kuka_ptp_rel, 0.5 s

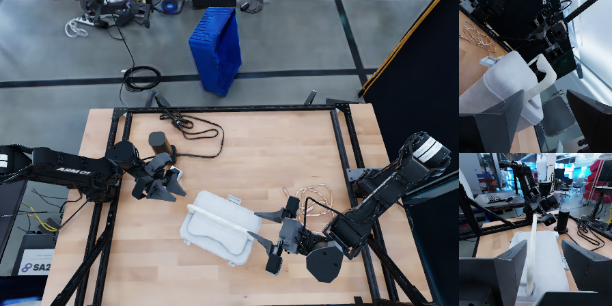R joints 43 93 62 4 62 25, -151 -49 253, 39 89 -23, 91 -41 0, 45. L joints 16 64 7 58 50 -55, -58 168 197, -56 -83 -1, -48 31 82, 54. Camera -261 16 923, 42 0 -91, -2 -100 0

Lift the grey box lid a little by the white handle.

R: PTP_REL {A1 0.46, A2 4.15, A3 3.86, A4 -2.16, A5 0.13, A6 3.42}
R: GRIP(44.1)
L: PTP_REL {A1 -4.94, A2 9.00, A3 -2.66, A4 17.14, A5 -7.29, A6 -5.17}
L: GRIP(53.4)
